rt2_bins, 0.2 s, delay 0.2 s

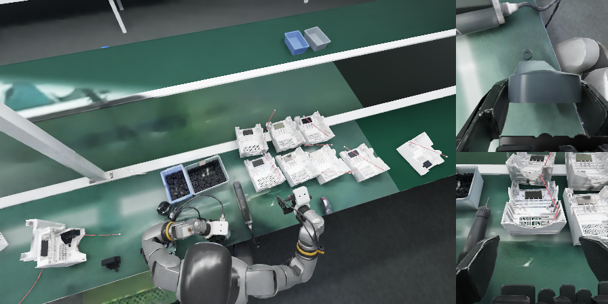R 299 -266 173, 71 34 -61, 40 -92 -4, 82. L 140 -21 60, -4 -65 -76, -100 -3 8, 58. Camera 67 -24 1031, 42 1 -91, 7 -100 2

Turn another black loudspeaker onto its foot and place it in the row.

0 128 128 128 128 128 128 0 127 135 129 134 124 99 199
